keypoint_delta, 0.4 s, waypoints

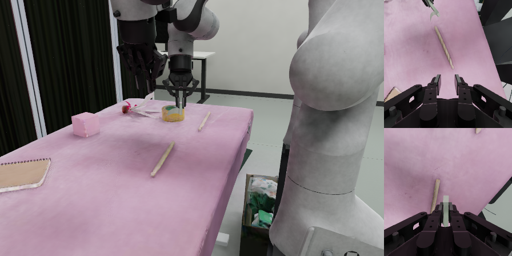R -36 249 917, 1 94 -34, 100 0 4, 9. L -109 128 647, 3 95 30, 82 15 -55, 26. Camera 399, 0 35 94, 100 -1 0

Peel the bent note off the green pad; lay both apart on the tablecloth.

R491486442502500502485500498 L490524519508496516505489525
